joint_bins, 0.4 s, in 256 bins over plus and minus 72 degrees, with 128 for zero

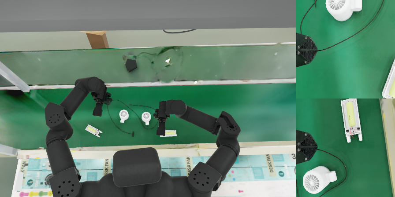R joints -63 -45 84 -99 39 -23 72, 418 -132 61, 14 0 -99, 14 99 1, 1. L joints -77 27 -86 -53 -65 -65 -34, 532 194 62, 11 -4 -99, 20 98 -1, 1. Camera 25 -32 1353, 38 -3 -92, -3 -100 1

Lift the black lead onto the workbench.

120 117 119 112 115 128 136 0 126 150 138 95 169 130 89 0
